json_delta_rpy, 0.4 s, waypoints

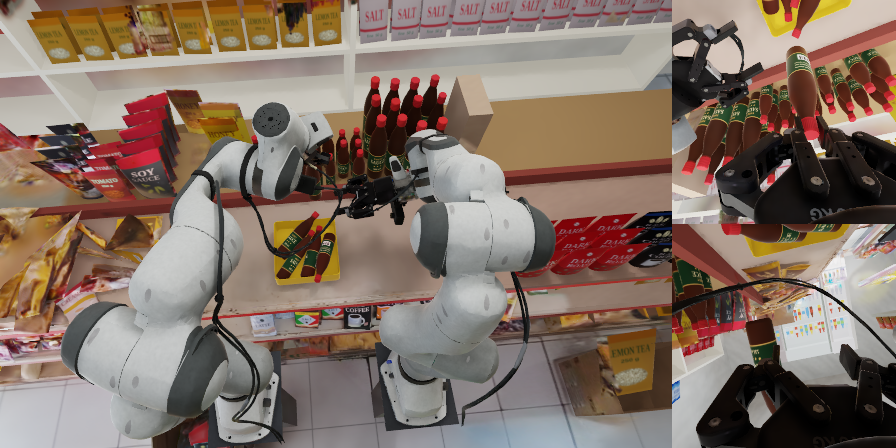R 427 -58 252, -4 97 -25, -98 1 20, 68. L 486 6 378, 40 -16 -90, 38 92 0, 20. Camera -161 -16 1234, 47 -3 -88, -8 -100 -1

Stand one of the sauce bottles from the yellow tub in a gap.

{"right": {"position": {"x": -23.3, "y": -6.0, "z": -57.6}, "rotation": {"roll": -22.8, "pitch": 12.6, "yaw": -6.4}, "grip": 0.77}, "left": {"position": {"x": 90.8, "y": -27.7, "z": 1.6}, "rotation": {"roll": 0.4, "pitch": 0.6, "yaw": -5.8}, "grip": 0.00}}
